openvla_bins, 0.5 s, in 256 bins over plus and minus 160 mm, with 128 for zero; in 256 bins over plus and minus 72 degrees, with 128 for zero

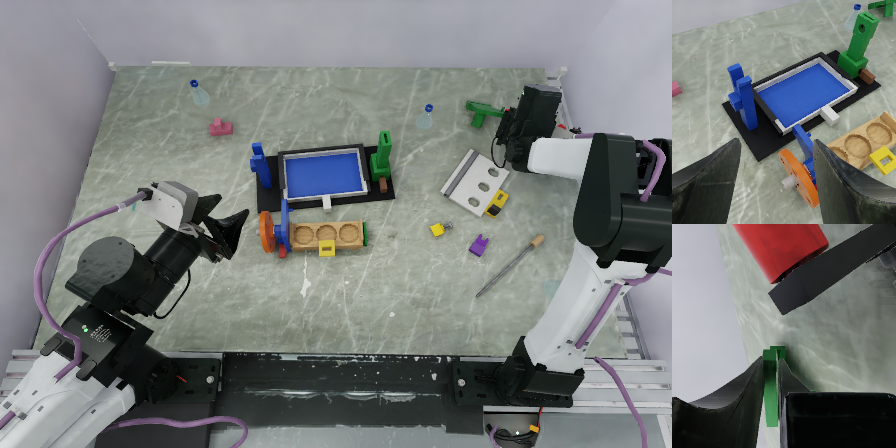R 394 -242 833, 44 -44 78, -14 83 54, 10. L -170 -29 584, 47 -77 44, 88 42 -21, 52. Camera 720, 0 -39 -92

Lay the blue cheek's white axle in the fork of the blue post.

128 128 128 128 128 128 0 170 145 121 128 125 117 143
